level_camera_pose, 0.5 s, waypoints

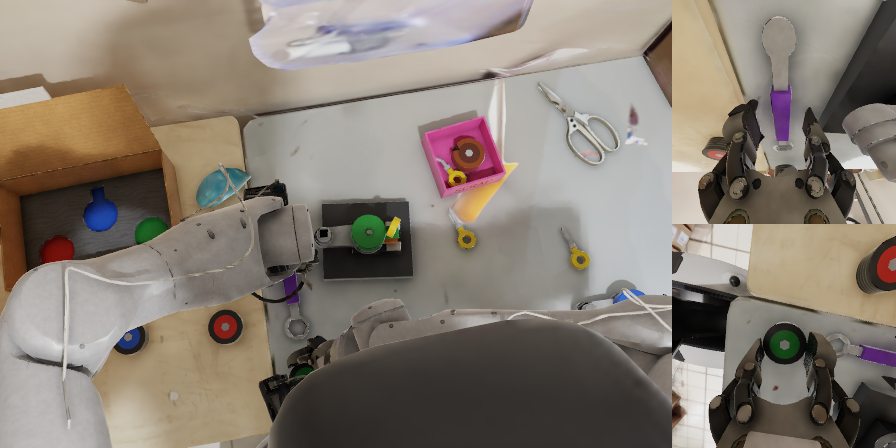R -45 1055 1, -47 86 -19, -38 0 93, 57. L -80 1078 185, 0 100 1, 99 0 16, 55. Camera 1088, 0 97 23, 100 0 0
R489764250453586481462500593057 L480769296500600501599500516055

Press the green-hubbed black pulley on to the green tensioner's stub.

R489761254453586481462500593016 L477759295501600503599499513056
